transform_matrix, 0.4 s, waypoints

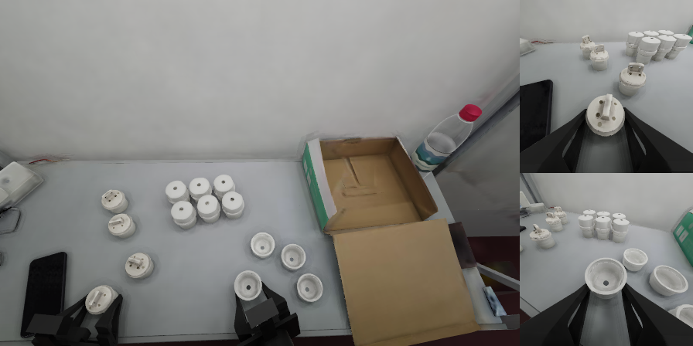R 360 -103 39, 84 36 -41, 41 -91 2, 47. L 356 178 19, 91 -10 -41, -11 -99 1, 56. Camera 291 -103 565, 54 -4 -84, -3 -100 3
right matrix: 0.364 0.406 0.838 0.360 0.181 -0.913 0.364 -0.103 0.914 0.020 -0.406 0.039; gripper: 0.047
left matrix: 0.409 -0.106 0.906 0.356 -0.038 -0.994 -0.099 0.178 0.912 0.006 -0.411 0.019; gripper: 0.056

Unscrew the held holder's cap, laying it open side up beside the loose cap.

right matrix: 0.378 0.406 0.832 0.359 0.174 -0.914 0.366 -0.107 0.909 0.006 -0.416 0.011; gripper: 0.009
left matrix: 0.407 -0.103 0.908 0.331 -0.040 -0.995 -0.095 0.183 0.913 0.002 -0.409 0.039; gripper: 0.063
